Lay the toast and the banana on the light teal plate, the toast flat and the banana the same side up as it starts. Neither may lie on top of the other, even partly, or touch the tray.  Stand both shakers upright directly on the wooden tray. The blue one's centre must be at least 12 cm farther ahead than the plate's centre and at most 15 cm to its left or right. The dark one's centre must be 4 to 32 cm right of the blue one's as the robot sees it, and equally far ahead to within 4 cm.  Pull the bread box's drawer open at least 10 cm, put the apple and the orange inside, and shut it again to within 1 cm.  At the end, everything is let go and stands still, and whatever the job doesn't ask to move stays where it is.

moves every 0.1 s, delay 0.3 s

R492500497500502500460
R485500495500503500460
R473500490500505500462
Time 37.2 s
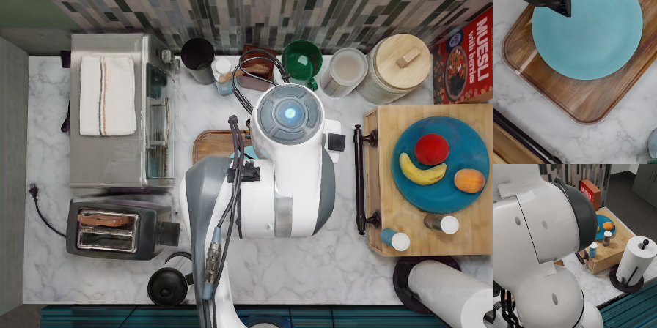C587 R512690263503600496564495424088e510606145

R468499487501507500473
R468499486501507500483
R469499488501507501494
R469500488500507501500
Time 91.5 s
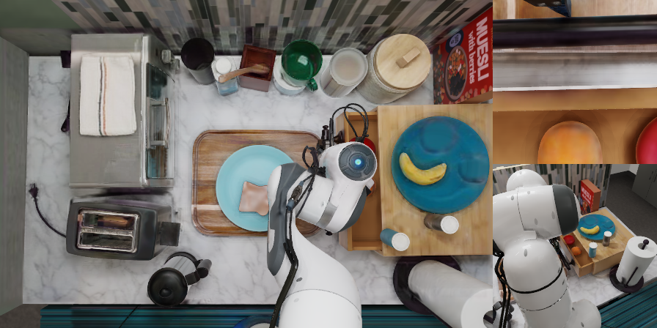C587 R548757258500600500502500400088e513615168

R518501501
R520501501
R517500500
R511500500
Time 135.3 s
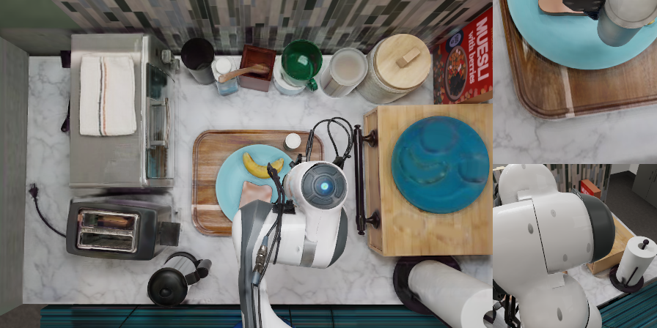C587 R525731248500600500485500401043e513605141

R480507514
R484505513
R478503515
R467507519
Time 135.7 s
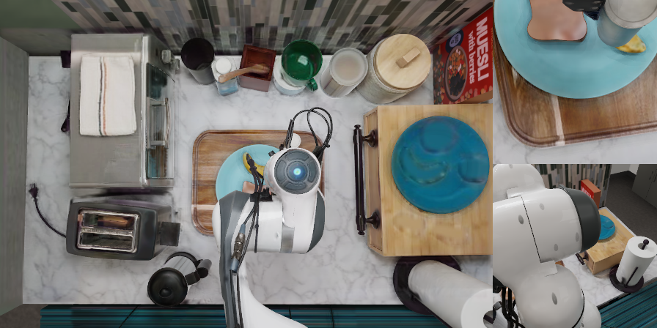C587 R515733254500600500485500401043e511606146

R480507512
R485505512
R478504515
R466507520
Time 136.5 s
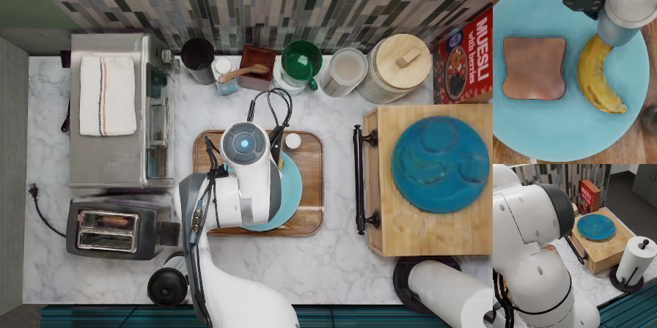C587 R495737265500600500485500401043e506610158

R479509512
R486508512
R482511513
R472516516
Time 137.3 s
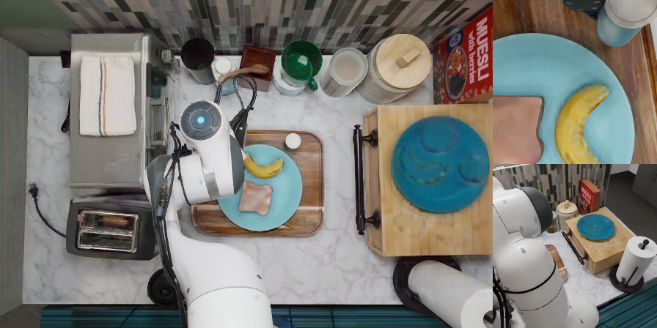C587 R477745275500600500485500401043e500617171

R495515505
R497509503
R498507502
R498508502
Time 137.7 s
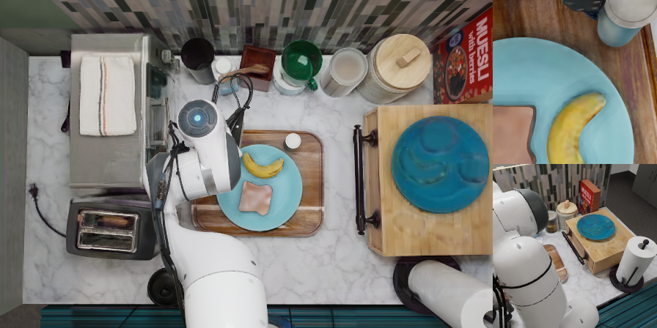C587 R475751277500600500485500401043e498620174

R497508503
R498507503
R498507502
R499505502
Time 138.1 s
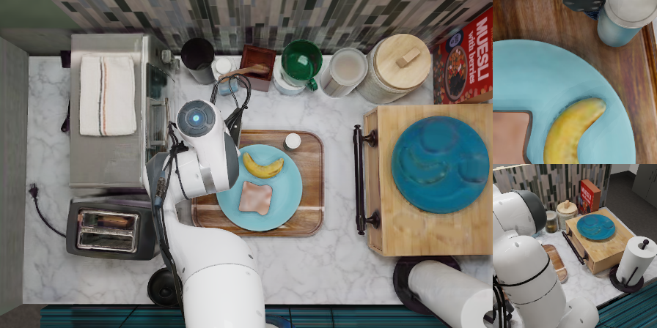C587 R474753277500600500485500401043e498621176

R499502502
hold
hold
hold
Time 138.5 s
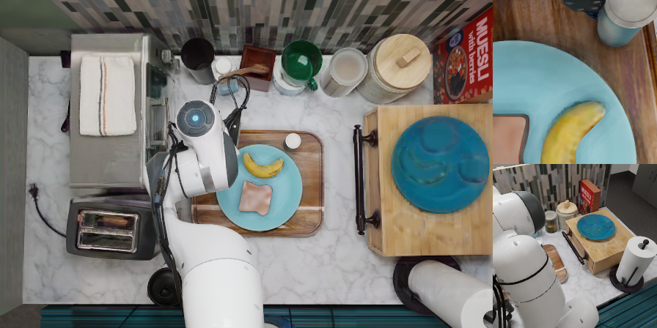C587 R474755277500600500485500401043e497622177

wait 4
R500500500500500500540
R500500500500500500540
R500499500500500500540
R500499499500500500538
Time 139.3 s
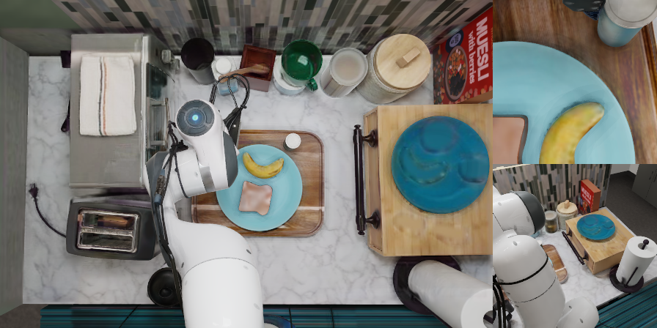C587 R474755278500600500485500401043e497622177

R500491499500500500528
R500484499500500500519
R500464499500500500510
R501451498
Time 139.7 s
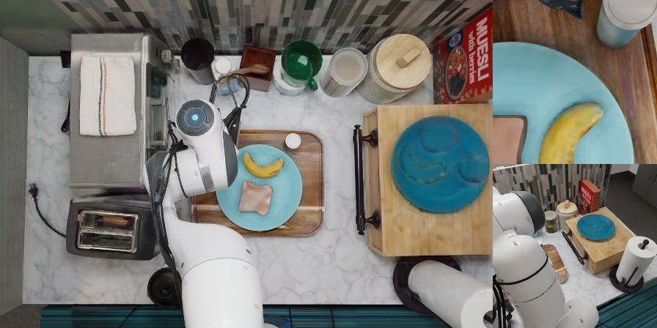C587 R474755278500600500485500401074e497622177

R501442498
R501443498
R501470499
R501493499
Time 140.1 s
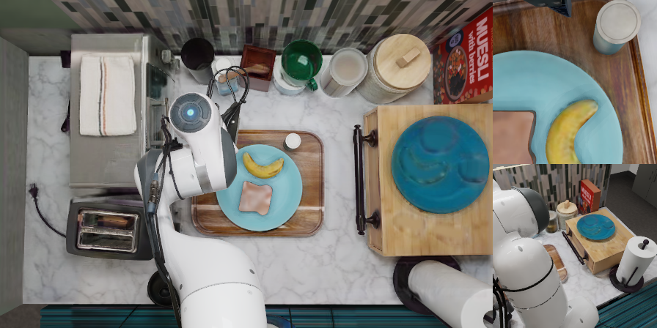C587 R474739278500600501485501401088e499617171

R502508500
R501503502
R501498500
hold
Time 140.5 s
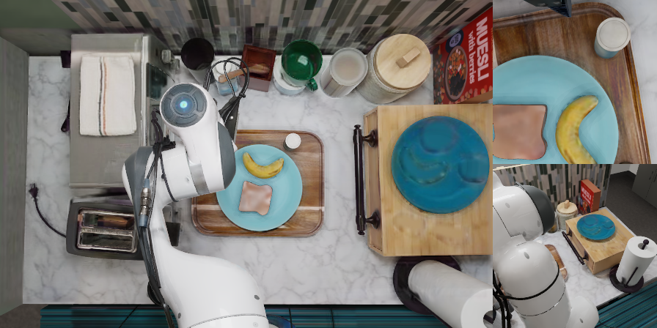C587 R474728277500600500485500401088e500614166

hold
hold
hold
hold
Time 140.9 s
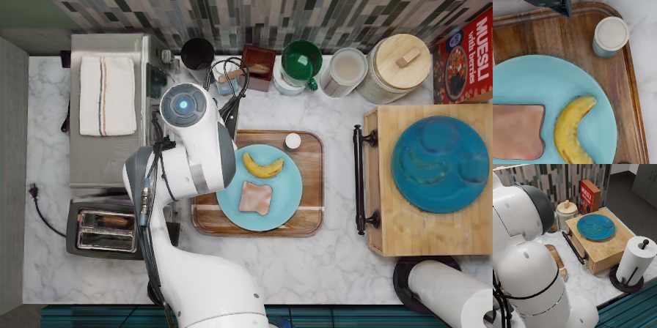C587 R474728278500600500485500401088e500615167

hold
hold
hold
hold
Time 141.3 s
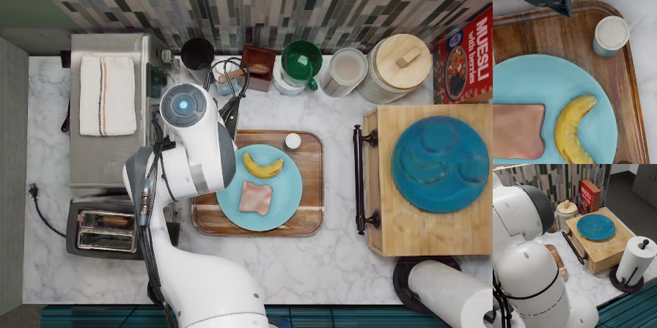C587 R474728278500600500485500401088e500615167

hold
hold
hold
hold
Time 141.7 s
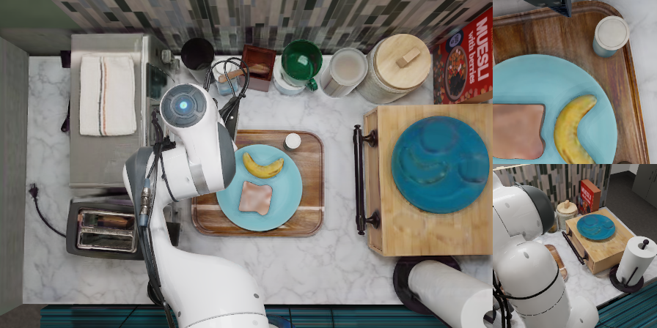C587 R474728278500600500485500401088e500614166

hold
hold
hold
hold
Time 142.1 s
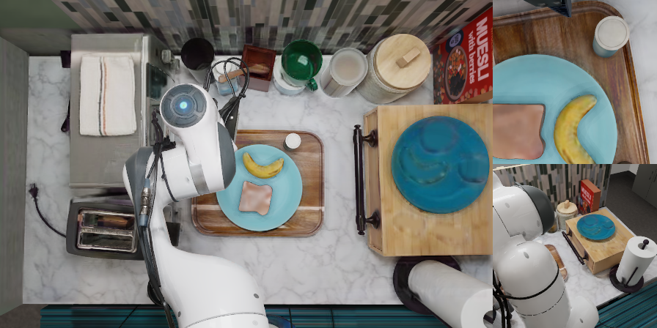C587 R474728278500600500485500401088e500614166

done
